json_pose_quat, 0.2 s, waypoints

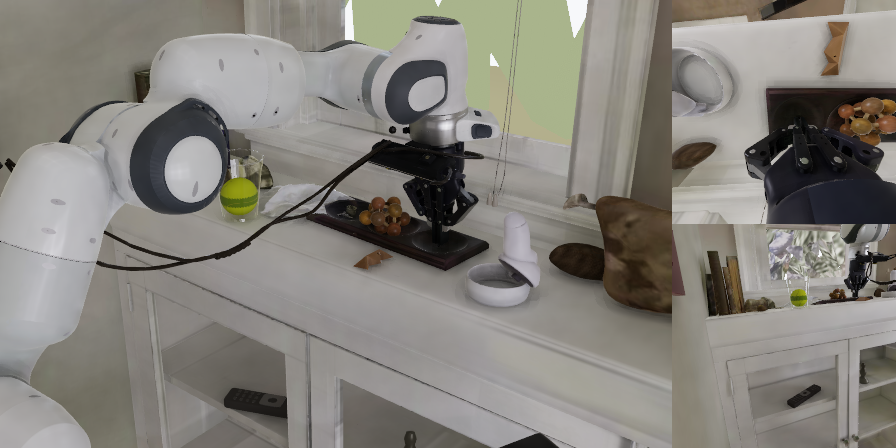R 676 -264 25, 10 -3 -99, 32 95 0, 7. Camera -492 -622 550, 84 39 -38, 42 -91 0
{"arm": {"position": [0.676, -0.264, 0.025], "rotation": [0.052, 0.164, 0.985, -0.007], "gripper": 0.007}}

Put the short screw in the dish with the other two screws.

{"arm": {"position": [0.663, -0.260, 0.045], "rotation": [0.053, 0.165, 0.985, -0.009], "gripper": 0.000}}
